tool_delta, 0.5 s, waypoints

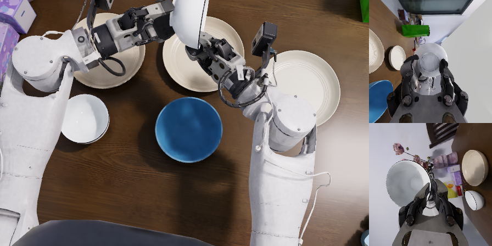R 20 793 378, -66 3 75, -19 96 -20, 5. L -31 741 398, 90 0 43, 0 -100 0, 47. Camera 1025, 0 97 25, 100 0 0

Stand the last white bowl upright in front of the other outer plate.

R501502499500500500495 L500499500500501500521
